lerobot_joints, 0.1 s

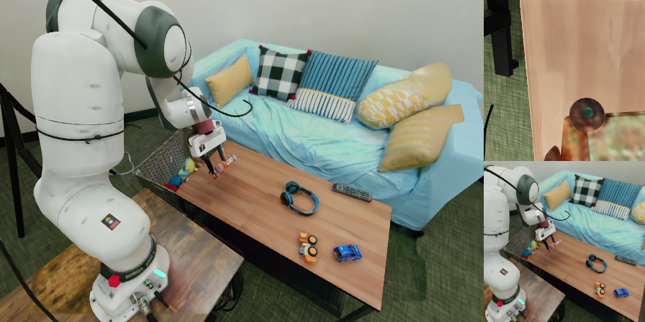R joints 4 24 16 -128 -37 124 -4, 430 68 139, -20 -47 -86, 96 7 -26, 84. Camera 3 -359 820, 56 40 -73, 58 -82 0
{"j1.pos": 4.0, "j2.pos": 23.9, "j3.pos": 15.9, "j4.pos": -128.3, "j5.pos": -37.0, "j6.pos": 124.3, "j7.pos": -4.4, "grip.pos": 93}

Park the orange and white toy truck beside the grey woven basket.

{"j1.pos": 14.5, "j2.pos": 33.3, "j3.pos": 13.2, "j4.pos": -117.6, "j5.pos": -44.8, "j6.pos": 113.5, "j7.pos": 10.6, "grip.pos": 48}
